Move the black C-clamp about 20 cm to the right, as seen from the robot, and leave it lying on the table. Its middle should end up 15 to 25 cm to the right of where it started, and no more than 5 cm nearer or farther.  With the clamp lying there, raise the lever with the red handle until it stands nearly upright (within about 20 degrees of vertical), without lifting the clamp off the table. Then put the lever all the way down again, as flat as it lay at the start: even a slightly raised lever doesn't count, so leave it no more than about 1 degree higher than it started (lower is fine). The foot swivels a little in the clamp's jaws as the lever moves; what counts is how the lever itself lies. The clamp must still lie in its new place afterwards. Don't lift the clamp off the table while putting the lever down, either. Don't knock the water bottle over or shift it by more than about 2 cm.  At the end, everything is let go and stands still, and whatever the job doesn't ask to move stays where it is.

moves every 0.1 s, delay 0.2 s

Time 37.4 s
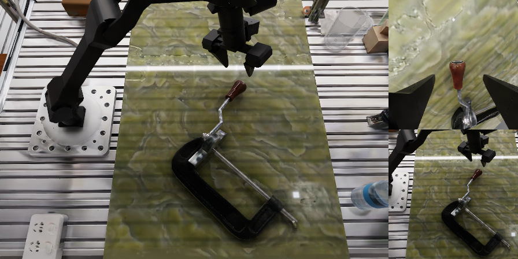C568 R525654360524594474573465441077

hold
hold
hold
hold
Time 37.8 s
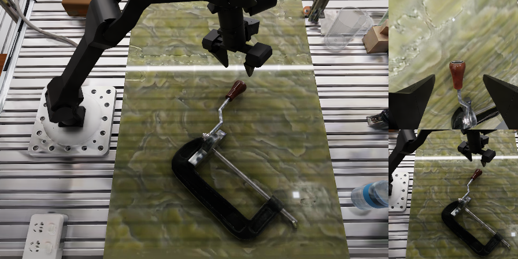C568 R525654360524594474573465441077

hold
hold
hold
hold
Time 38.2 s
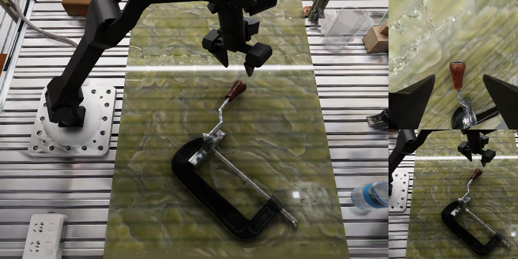C568 R525654360524594474573465441077

done
